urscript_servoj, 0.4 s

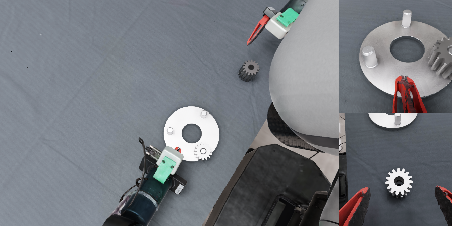R joints -5 91 -31 -33 -24 -15, 185 -238 95, 17 69 -71, 97 -23 1, 68. L joints 9 129 -56 24 19 31, 234 66 17, 1 -87 -50, -100 0 -2, 0. Camera 200 150 708, 14 -22 -96, -84 -54 0
servoj([-0.0931, 1.5833, -0.5348, -0.5747, -0.4274, -0.2670]) # right
rq_move(80) # right
servoj([0.1615, 2.2464, -0.9704, 0.4270, 0.3316, 0.5406]) # left
rq_move(255) # left

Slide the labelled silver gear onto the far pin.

servoj([-0.2003, 1.6009, -0.5697, -0.8253, -0.3635, -0.0567]) # right
rq_move(78) # right
servoj([0.1696, 2.2399, -0.9754, 0.4438, 0.3532, 0.5261]) # left
